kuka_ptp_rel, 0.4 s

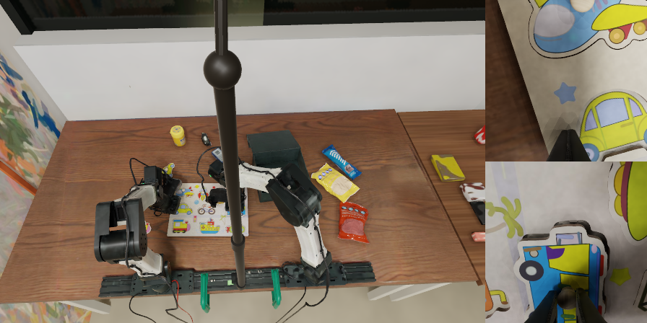R joints 45 114 76 -51 0 -40, 256 4 27, 0 0 -100, 100 -9 0, 12. L joints 5 87 38 -27 11 21, 273 241 20, 26 -17 -95, -32 -95 8, 0. Camera -199 1 997, 56 -3 -82, -5 -100 0

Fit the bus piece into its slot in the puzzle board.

R: PTP_REL {A1 0.05, A2 0.47, A3 -0.61, A4 1.11, A5 0.01, A6 0.06}
R: GRIP(0.0)
